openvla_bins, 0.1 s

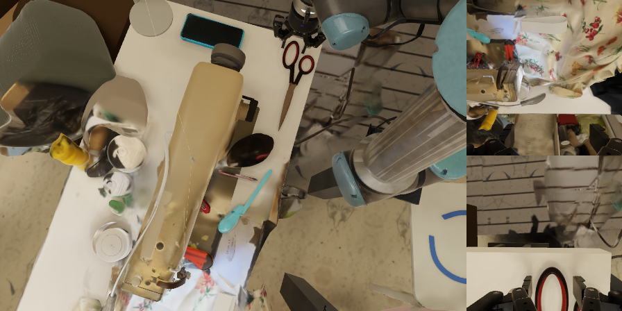R 167 -301 891, -1 21 98, 96 28 -5, 53. L -97 341 348, -46 -1 89, -30 94 -15, 88. Camera 841, 0 -18 -98

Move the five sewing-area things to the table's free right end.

128 127 124 128 129 131 152 128 128 128 128 128 128 255
